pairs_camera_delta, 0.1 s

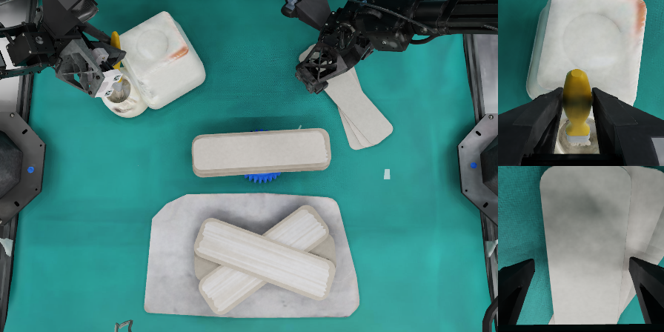R 156 -175 846, 1 20 98, 79 -61 12, 70. L -215 -188 707, 50 -26 83, 66 73 -17, 20. Camera 811, 0 -20 -98

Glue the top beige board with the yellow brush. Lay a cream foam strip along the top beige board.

R: position x=+0 y=+0 z=+0 grip=+1 | L: position x=+4 y=-9 z=-40 rotation rx=+0.5 ry=+1.3 rz=-0.2 grip=-9
